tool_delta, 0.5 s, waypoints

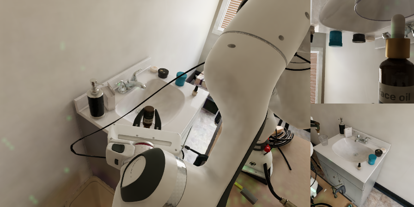R 31 389 389, 8 7 99, -100 0 8, 35. Camera 642, 9 66 74, 99 -13 0

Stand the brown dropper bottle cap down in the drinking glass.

R541499545501504500465
